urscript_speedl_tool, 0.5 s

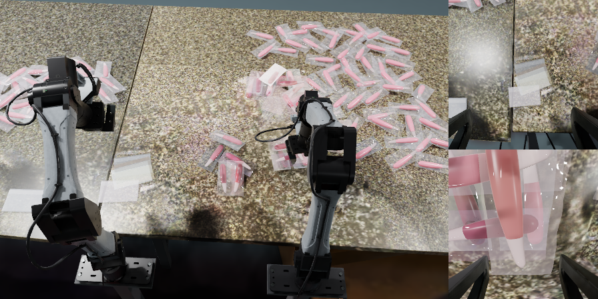R 250 1054 717, 3 100 0, 99 -3 14, 70. L -335 798 653, 1 89 46, 100 0 -3, 98. Camera 1102, 0 81 58, 100 0 0

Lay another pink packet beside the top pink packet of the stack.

speedl(in_tool([0.013, 0.000, -0.070, 0.00, 0.00, -0.02]), a=5) # right
rq_move(69) # right
speedl(in_tool([0.000, 0.000, 0.000, 0.00, 0.00, 0.00]), a=5) # left
rq_move(0) # left
